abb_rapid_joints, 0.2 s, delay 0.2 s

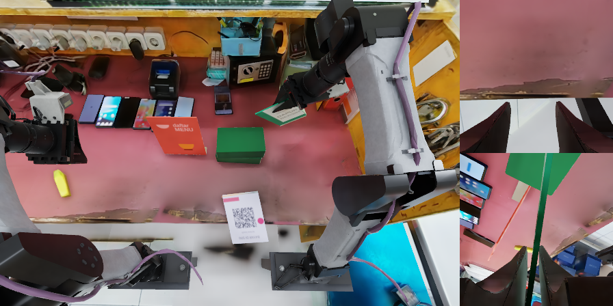R joints 6 113 132 -95 -15 75, 372 -112 286, 21 28 -94, -89 -35 -30, 9. L joints 39 86 90 -74 15 36, 247 398 231, 42 0 -91, 0 -100 0, 34. Camera 31 12 694, 45 0 -89, 1 -100 1
T_ROB_R: MoveAbsJ [6.4,113.0,132.4,-95.2,-15.0,74.9], vmax, fine, tool0;
T_ROB_R: g_MoveTo 8.6;
T_ROB_L: MoveAbsJ [38.8,86.3,90.0,-74.1,15.0,36.1], vmax, fine, tool0;
T_ROB_L: g_MoveTo 34.5;

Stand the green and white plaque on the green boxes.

T_ROB_R: MoveAbsJ [10.5,120.1,138.0,-95.2,-35.9,104.6], vmax, fine, tool0;
T_ROB_R: g_MoveTo 0.0;
T_ROB_L: g_MoveTo 34.8;
